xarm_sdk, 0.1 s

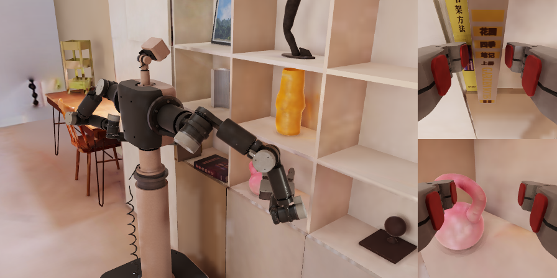R 500 -344 150, 74 67 0, 67 -74 -3, 106. L 356 339 134, 97 0 -26, -1 -100 -3, 68. Camera -709 -1444 895, 55 76 -34, 81 -59 0
right.set_servo_cartesian([500.1, -344.1, 149.9, -92.3, -88.2, -45.3])
right.set_gripper_position(850)
left.set_servo_cartesian([355.5, 339.0, 134.2, -173.5, -74.9, -6.9])
left.set_gripper_position(541)

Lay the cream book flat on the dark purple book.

right.set_servo_cartesian([498.6, -342.6, 150.2, -83.1, -88.1, -54.5])
left.set_servo_cartesian([355.5, 339.1, 134.2, -173.3, -74.9, -7.0])
left.set_gripper_position(553)
